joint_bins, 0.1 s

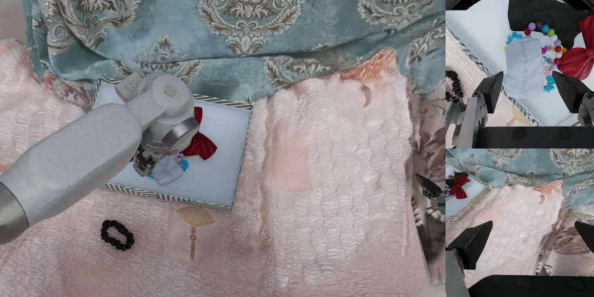R joints -105 43 56 127 46 -35 -7, 413 -326 260, 77 22 -59, 28 -96 1, 98. L joints -6 -66 64 -72 -150 4 -70, 552 120 76, 16 7 -99, 54 -84 2, 66. Camera 120 58 1055, 41 -5 -91, -13 -99 0

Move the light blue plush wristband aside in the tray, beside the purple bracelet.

128 128 128 128 128 128 128 255 132 126 125 132 131 130 129 171
